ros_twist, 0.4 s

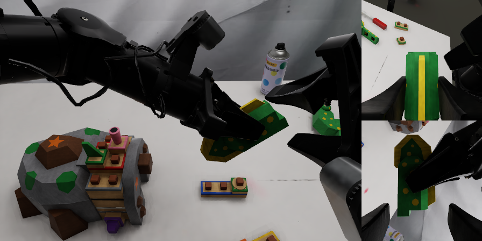R 224 -128 285, 73 48 -50, 26 48 84, 61. L 256 -89 253, -7 -88 -48, -93 -12 35, 31. Camera 27 -15 471, 73 4 -68, 0 -100 -5

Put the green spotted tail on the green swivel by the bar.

right_twist: {linear: {x: -0.003, y: 0.001, z: 0.005}, angular: {x: 0.01, y: -0.01, z: 0.01}}
right_gripper: {position: 0.062}
left_twist: {linear: {x: 0.000, y: 0.000, z: 0.000}, angular: {x: 0.00, y: 0.00, z: 0.00}}
left_gripper: {position: 0.020}
